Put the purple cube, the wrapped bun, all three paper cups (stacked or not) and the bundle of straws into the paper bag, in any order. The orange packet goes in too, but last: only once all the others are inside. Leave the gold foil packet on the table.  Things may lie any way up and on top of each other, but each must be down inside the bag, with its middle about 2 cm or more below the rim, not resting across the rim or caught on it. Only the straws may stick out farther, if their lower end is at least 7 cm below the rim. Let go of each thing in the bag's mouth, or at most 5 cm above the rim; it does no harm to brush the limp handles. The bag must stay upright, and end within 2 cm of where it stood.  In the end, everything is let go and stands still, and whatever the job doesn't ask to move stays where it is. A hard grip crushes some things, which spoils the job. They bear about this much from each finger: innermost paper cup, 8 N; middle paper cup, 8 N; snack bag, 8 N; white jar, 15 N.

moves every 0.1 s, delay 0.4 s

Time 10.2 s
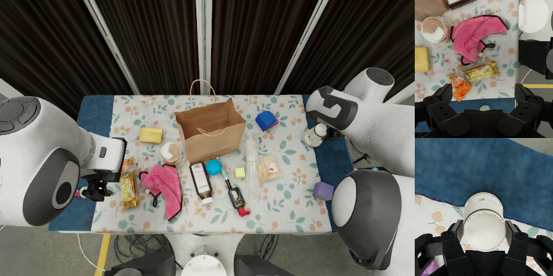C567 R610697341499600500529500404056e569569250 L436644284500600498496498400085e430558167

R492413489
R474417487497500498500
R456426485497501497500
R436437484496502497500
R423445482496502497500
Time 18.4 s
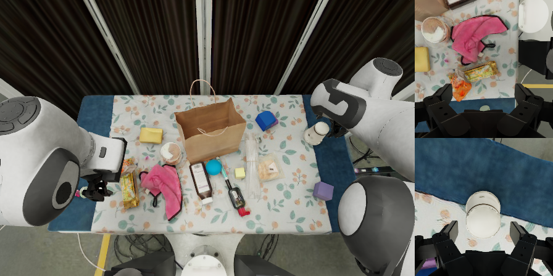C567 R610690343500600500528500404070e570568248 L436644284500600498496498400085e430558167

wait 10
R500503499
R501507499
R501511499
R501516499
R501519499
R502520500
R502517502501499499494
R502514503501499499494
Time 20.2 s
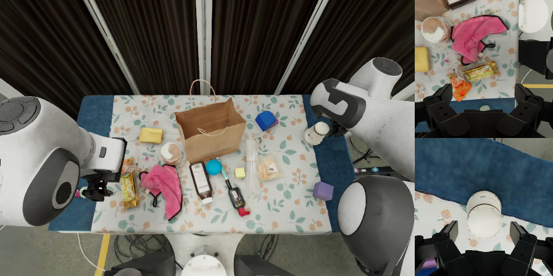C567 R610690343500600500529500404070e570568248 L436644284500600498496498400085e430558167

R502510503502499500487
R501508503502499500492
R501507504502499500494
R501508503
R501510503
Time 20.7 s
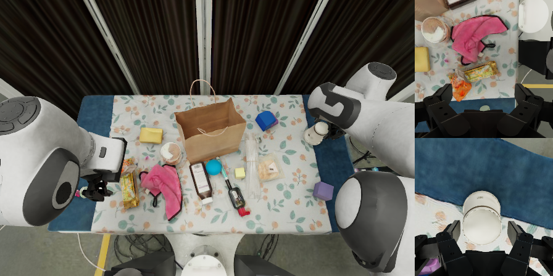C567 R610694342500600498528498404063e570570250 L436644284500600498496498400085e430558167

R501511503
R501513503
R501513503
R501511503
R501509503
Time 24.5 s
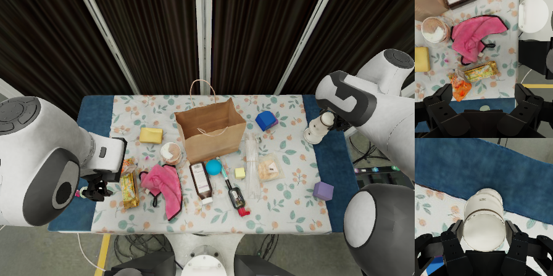C567 R609681345498600504529504405056e570565245 L436644284500600498496498400085e430558167

R504492491495500498500
R504492492496500498500
R504492494497501498500
R502492497498501498500
R500495499
R498497500
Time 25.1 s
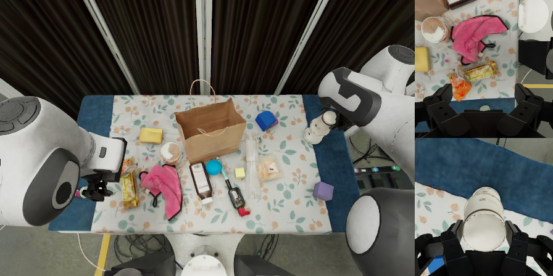C567 R609678344498600502530503405056e569564243 L436644284500600498496498400085e430558167

R498500501
R499502500
R500502500
R501502500
R501502500
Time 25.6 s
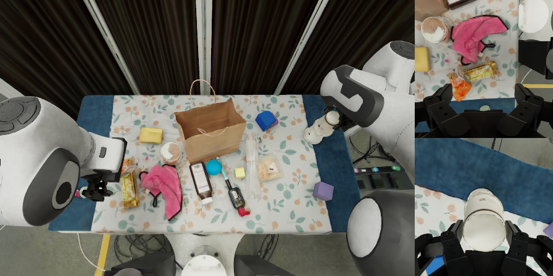C567 R610676343500600500530500405056e569563242 L436644284500600498496498400085e430558167

R500502500
R500502500
R500502500
R500502500
R500502500
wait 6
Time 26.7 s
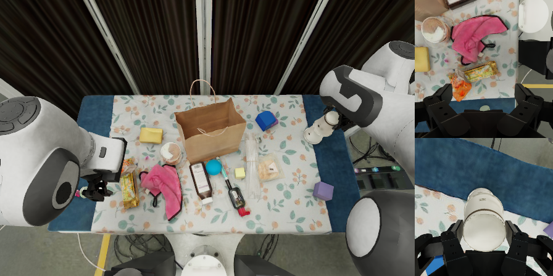C567 R610676342500600500529500404056e569563242 L436644284500600498496498400085e430558167

R499488501
R499476501
R488458500
R477442498
R454437495
R436438493
R423444490
R418450487
R418455484
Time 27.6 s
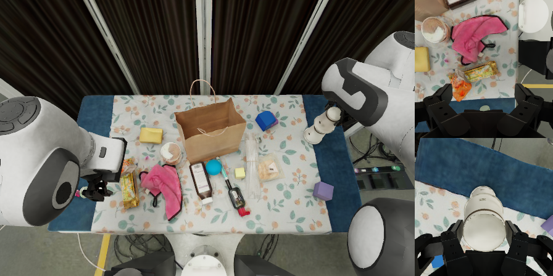C567 R607668343500600500530500405056e567561239 L436644284500600498496498400085e430558167

R420456483
R422456483499502500500
R423456483
R422458484
R422460485
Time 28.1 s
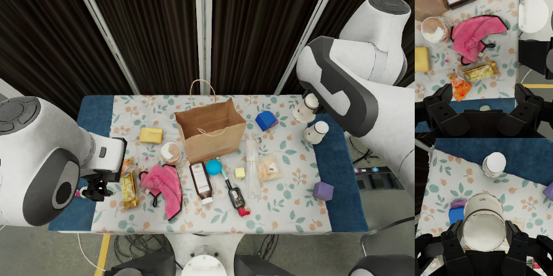C567 R579648343500600500530500405056e560555228 L436644284500600498496498400085e430558167

R419467486
R418474486
R416483485
R415490484
R416494484
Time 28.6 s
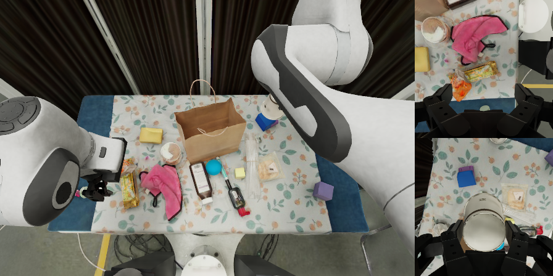C567 R548633339500600500529500404056e555552220 L436644284500600498496498400085e430558167

R418496485
R427497488
R435499492
R452504496
R464508499
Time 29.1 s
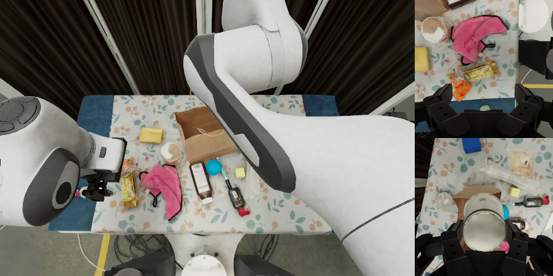C567 R514629333499600501529501404056e550552218 L436644284500600498496498400085e430558167

R479512501
R488515503
R493510505
R495505506
R495501505
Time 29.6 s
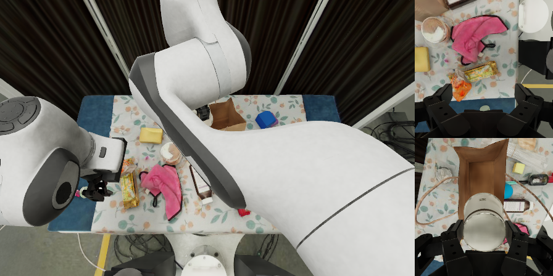C567 R493630328500600500529500404056e546553221 L436644284500600498496498400085e430558167

R495498505
R495497505
R495498504
R496498503
R498500502
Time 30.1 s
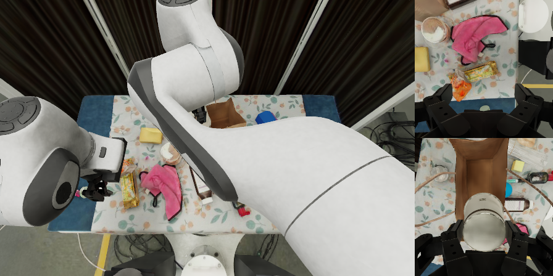C567 R492634328501600498529498404056e545554223 L436644284500600498496498400085e430558167

hold
hold
hold
hold
hold
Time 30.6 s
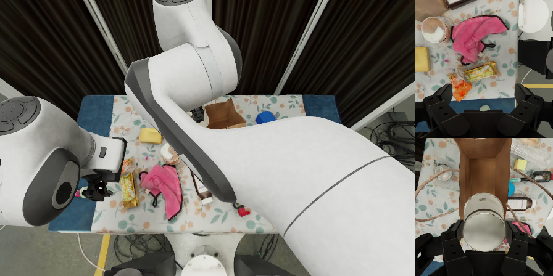C567 R490633329500600500529500404056e545554223 L436644284500600498496498400085e430558167

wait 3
R500499499500500500514
R500499499500500500514
R500499499500500500511
hold
hold
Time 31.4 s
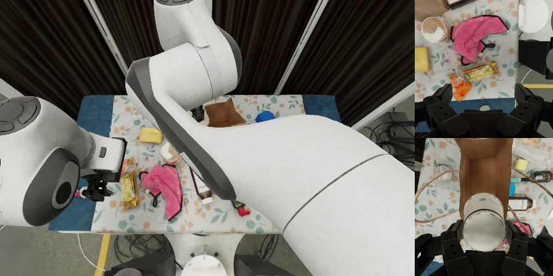C567 R491633329500600500528500404058e545554223 L436644284500600498496498400085e430558167

hold
hold
hold
hold
hold
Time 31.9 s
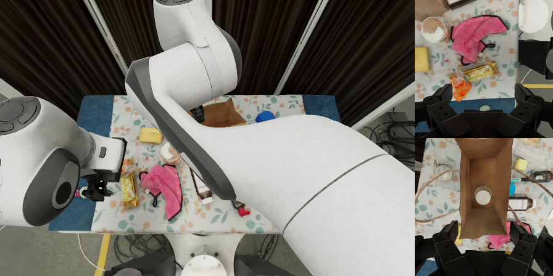C567 R490633329500600500528500404070e545554223 L436644284500600498496498400085e430558167

hold
R513500502
R526500504
R551500508
R572500510
R589501510
R597501509
R597502508500497501500
R594503507500497501500
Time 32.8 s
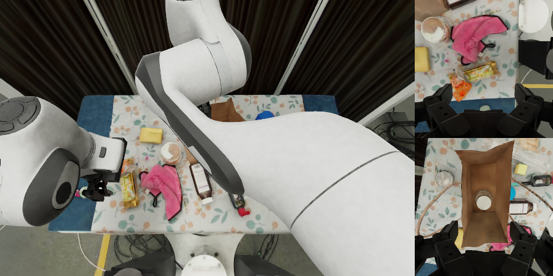C567 R498633332500600500527500404070e547554223 L436644284500600498496498400085e430558167

R590511506500497502500
R588518505500496502500
R584530504501496502500
R581540503501497502500
R578550503500497502500
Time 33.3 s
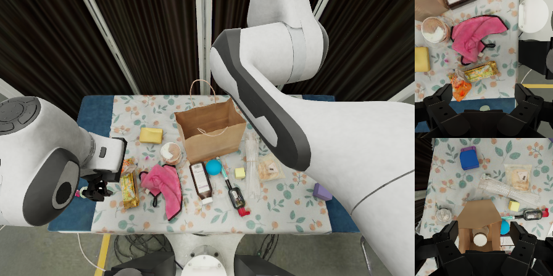C567 R535633339502600499526499403070e553553222 L436644284500600498496498400085e430558167

R575556503500497502500
R574559503500497502500
R574559504500497503500
R572561504501497503500
R570563505501497503500
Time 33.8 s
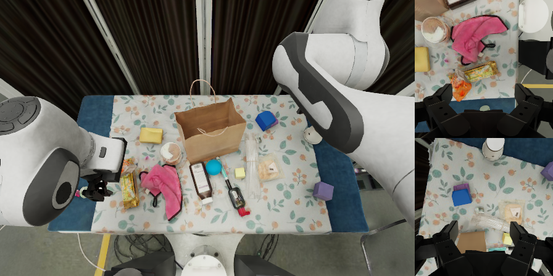C567 R569643341502600500526499404070e558554224 L436644284500600498496498400085e430558167

R562568506501498503500
R554573506501498503500
R536569507501498503500
R522563508501498503500
R509546509501498502500
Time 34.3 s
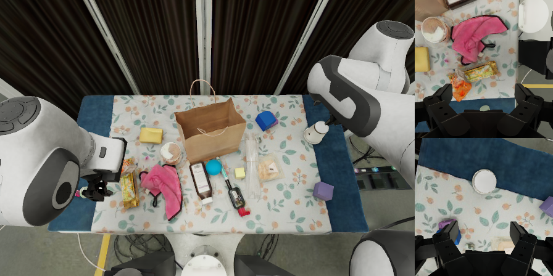C567 R598664341503600499527498404070e565558234 L436644284500600498496498400085e430558167

R503532509502498502500
R500516509502498502500
R500506508502499502500
R500501507502499502500
R500501506502499502500
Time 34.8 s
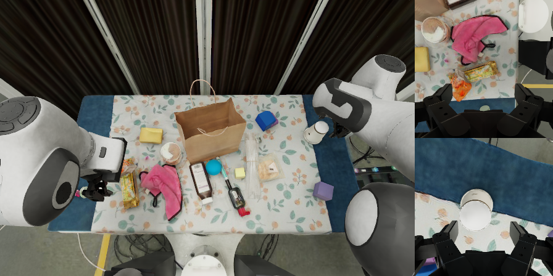C567 R610687341502600498528498404070e570566245 L436644284500600498496498400085e430558167

R499502505502499502500
R499503504502499502500
R500503503
R501503502
R502502501
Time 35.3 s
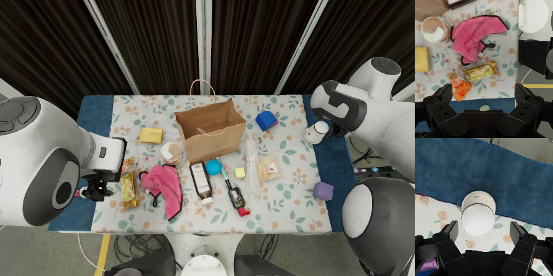C567 R610689342502600499528498404070e571567247 L436644284500600498496498400085e430558167

R502501500
hold
hold
hold
hold
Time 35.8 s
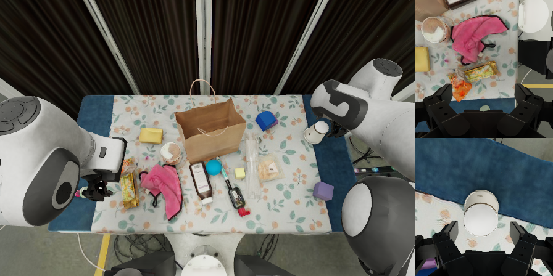C567 R610690343500600500529500404070e571568248 L436644284500600498496498400085e430558167

hold
hold
hold
R501502502
R501504505
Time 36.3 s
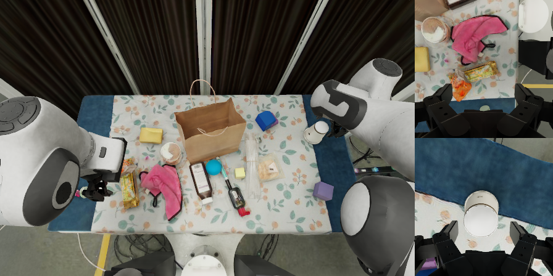C567 R610690343500600500529500404070e571568248 L436644284500600498496498400085e430558167

R501509505
R501515504
R500517503
R500517502
R500514502500500500494
R499510502500500501494
R499507502500500501486
R499504502500500501490
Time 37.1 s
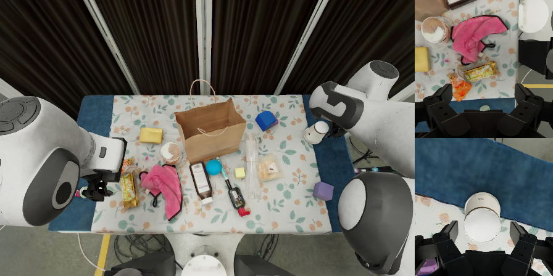C567 R611693343500600500529500404070e571570250 L436644284500600498496498400085e430558167

R499503502500499500493
R499504502
R499505502
R499507502
R499508502
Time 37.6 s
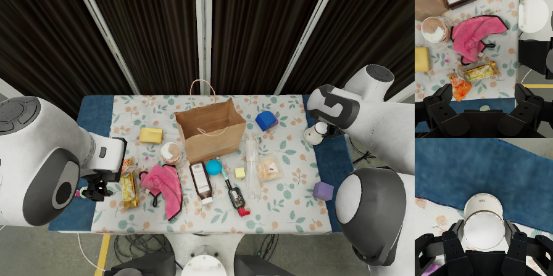C567 R611697343500600500528499404054e571571251 L436644284500600498496498400085e430558167

R499509502
R499508502
R499508502
R499508502
R499508502
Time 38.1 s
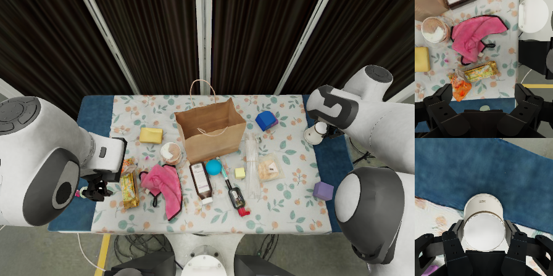C567 R611698343500600500529499404054e571572252 L436644284500600498496498400085e430558167

R499508502
R499507502
R499507502
R499507502
R499509501
R500510500
R499510500
R499510500
R499509500
R499509500
R499509500
R499509500
R499509500
R499509500
R499502500
R499496500
R499489500
R499483500
R499475500
R499468498
R498456495
R497447492
R497436490
R498429489
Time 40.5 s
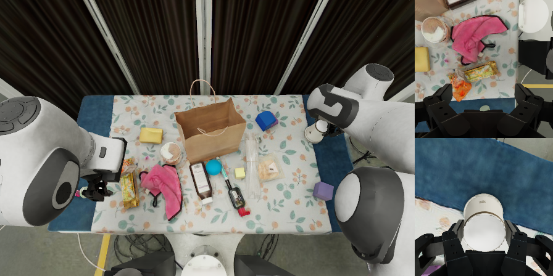C567 R611696345501600501529501404054e571571251 L436644284500600498496498400085e430558167

R490427487
R481428485497500499500
R459434482497500499500
R440440480496501498500
R427445478496502498500
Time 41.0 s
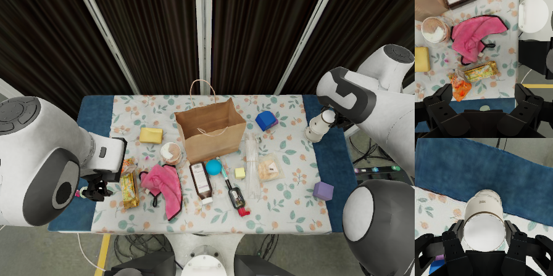C567 R610679347499600503529503404054e570566245 L436644284500600498496498400085e430558167

R420448475496502497500
R420450473496502497500
R423450471497503497500
R427450471497503496500
R429451471497503496500
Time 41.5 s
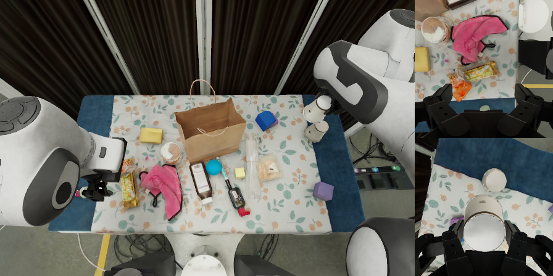C567 R592656347497600503531504405054e564559235 L436644284500600498496498400085e430558167

R429454471497503496500
R428457473497503495500
R427464474497503495500
R425471475497503495500
R424481475498503495500
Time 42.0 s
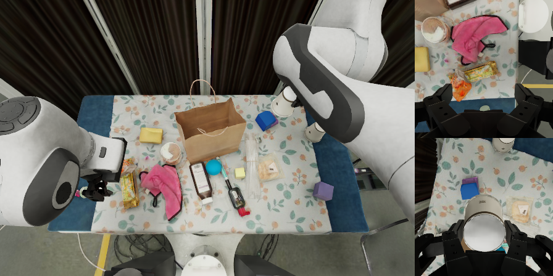C567 R559639344496600502531504405054e557554225 L436644284500600498496498400085e430558167

R424488474498503494500
R425493474498504494500
R427494475498504494500
R437496480498504494500
R447498484498503494500
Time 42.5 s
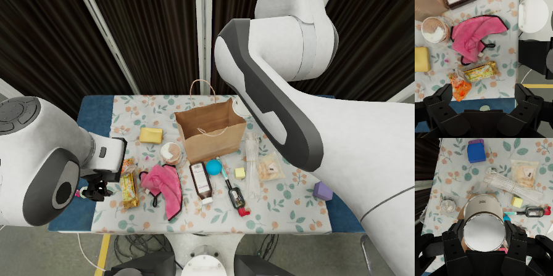C567 R526629338495600502532503405054e552552220 L436644284500600498496498400085e430558167

R464504490498503494500
R477509493499503494500
R492513496499504494500
R500514499500504494500
R505509501501503495500
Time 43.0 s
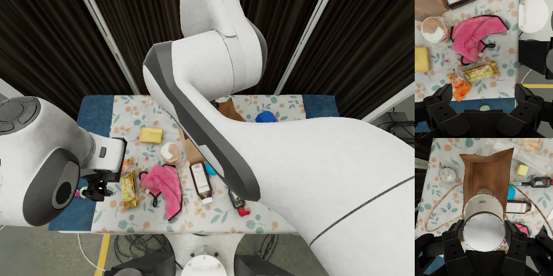C567 R495628330495600501532502405054e547553220 L436644284500600498496498400085e430558167

R506504501502503495500
R507500500502503495500
R507497499502503495500
R507497499502503495500
R507497499502502495500
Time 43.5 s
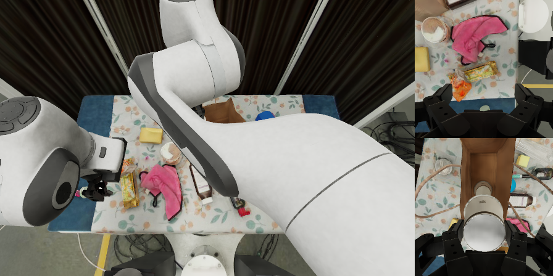C567 R489633329496600498531499405054e545554223 L436644284500600498496498400085e430558167

R506497498502502496500
R504497497
R503497497
R503497497
R503498497
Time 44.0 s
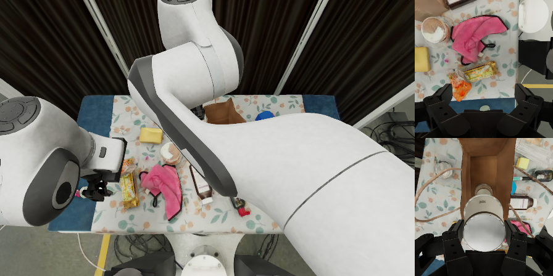C567 R490634330499600499530500405054e545554224 L436644284500600498496498400085e430558167

R503500497
R503501497
R503502497
R502502497
R501501497
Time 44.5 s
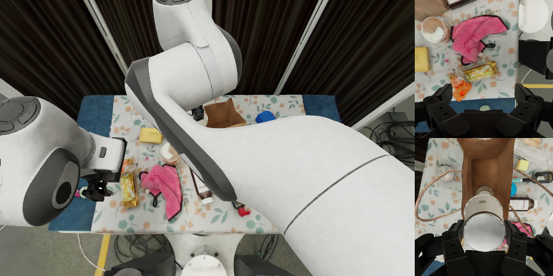C567 R490633330500600501529501404054e545554223 L436644284500600498496498400085e430558167

hold
hold
hold
hold
hold
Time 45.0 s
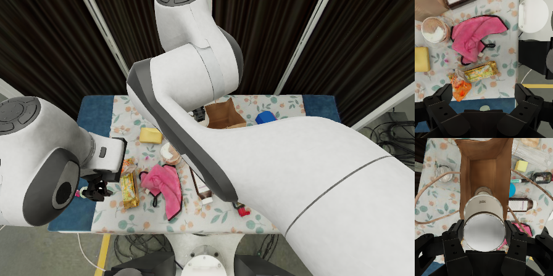C567 R491633329501600500529500404054e545554223 L436644284500600498496498400085e430558167

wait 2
R500500501499500501516
R500500501499500501516
R499500501500500501513
R498500501500499501505
R498500500
R498500500
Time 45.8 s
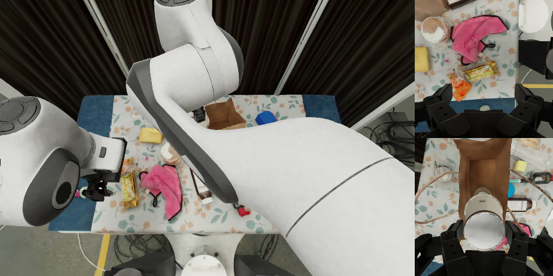C567 R491633329501600500529500404061e546554222 L436644284500600498496498400085e430558167

R498500500
R498500500
R498500500
R498500500
hold
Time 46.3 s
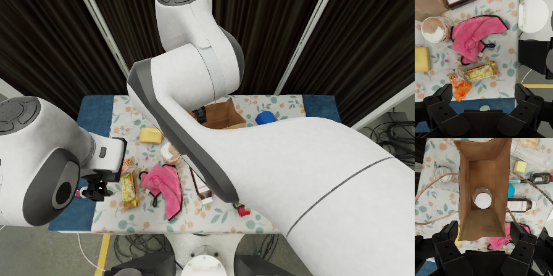C567 R492633329501600500529500404070e546554223 L436644284500600498496498400085e430558167

R510500503
R521500505
R545500510
R564500513
R580500515
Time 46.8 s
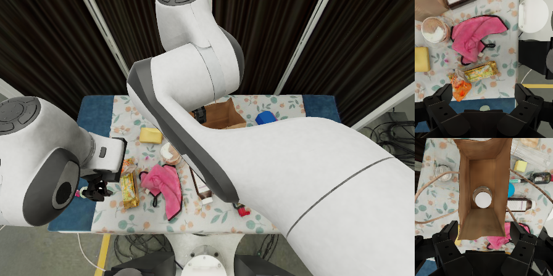C567 R491633329500600500529500404070e546554222 L436644284500600498496498400085e430558167

R587500515
R588501514
R586501514
R584506513
R582511513
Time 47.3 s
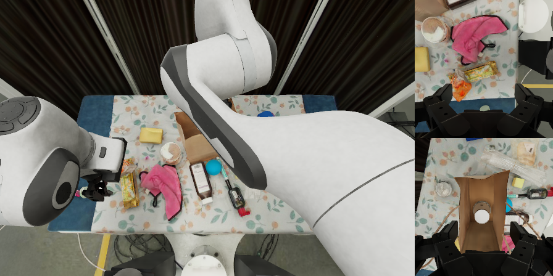C567 R510633334500600499530499404070e549553222 L436644284500600498496498400085e430558167

R580521512
R579529512
R576540512
R573548512
R572553512
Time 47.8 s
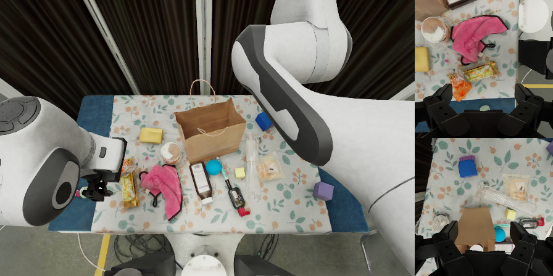C567 R544634339500600499529499404070e555553221 L436644284500600498496498400085e430558167

R571555512
R571555513
R571555513
R569558513
R567561514
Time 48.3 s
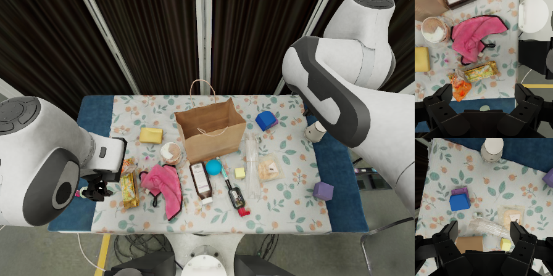C567 R574647341500600500529500404070e560554226 L436644284500600498496498400085e430558167

R558564515
R550567516
R534562516
R521557515
R511542515
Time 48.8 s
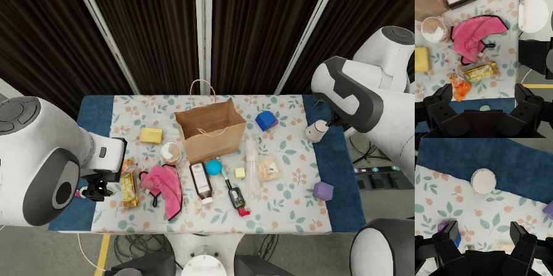C567 R600668342499600500529500404070e566560237 L436644284500600498496498400085e430558167

R505529514
R504515513
R503506512
R503502511
R503502511
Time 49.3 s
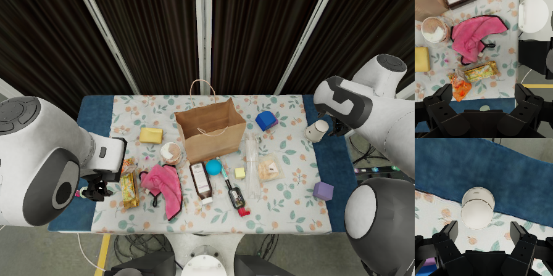C567 R610688343499600499529499404070e571567247 L436644284500600498496498400085e430558167

R502503510
R502503509
R502504508
R501504506
R501503504
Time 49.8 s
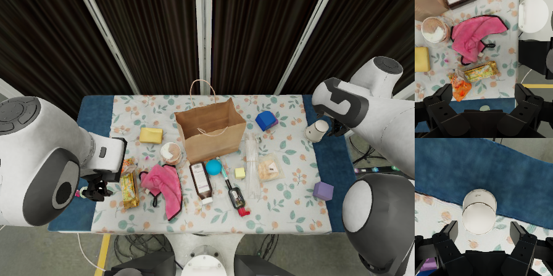C567 R611690344499600499529499404070e572569249 L436644284500600498496498400085e430558167

R500502502
hold
hold
R499498499
R500498499
